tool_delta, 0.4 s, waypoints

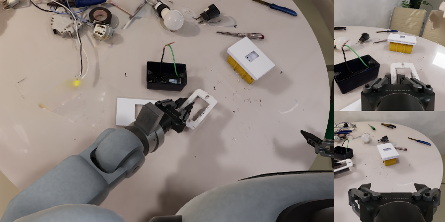R 497 715 354, -32 59 74, 92 3 38, 102. L 204 806 437, 61 42 67, 77 -9 -64, 17. Camera 850, 16 88 44, 98 -18 0

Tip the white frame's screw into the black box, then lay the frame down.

L481499508500499503483
